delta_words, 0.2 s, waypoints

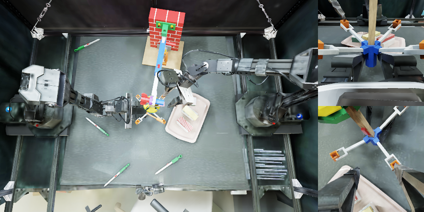R 43 752 205, -61 71 -35, -26 23 94, 45. L -29 818 173, 99 13 0, 0 0 -100, 20. Camera 877, 1 97 23, 100 -1 0

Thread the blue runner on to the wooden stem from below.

R right 0 open 1 L left 3 up 5 near 6 tipaway 0 close 20
